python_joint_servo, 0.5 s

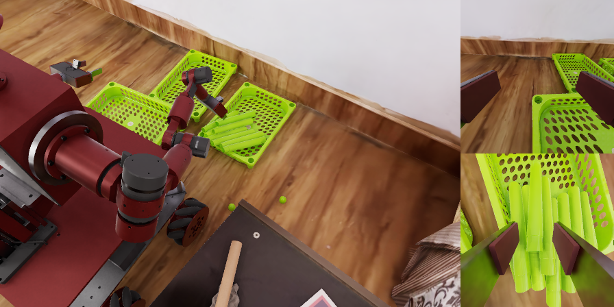R joints 150 -109 -97 -28 -26 75 39, 644 -153 143, 36 -27 -89, -31 -94 16, 39. L joints -65 -92 104 -131 25 37 -17, 475 429 271, 94 1 -33, 2 -100 1, 92. Camera -158 -702 1229, 48 30 -82, 53 -85 0
right.servo_j([2.618, -1.895, -1.691, -0.484, -0.448, 1.314, 0.681])
right.gripper.move(0.039)
left.servo_j([-1.127, -1.600, 1.822, -2.287, 0.430, 0.652, -0.305])
left.gripper.move(0.092)

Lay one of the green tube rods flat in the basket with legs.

right.servo_j([2.581, -1.895, -1.706, -0.463, -0.454, 1.270, 0.709])
right.gripper.move(0.038)
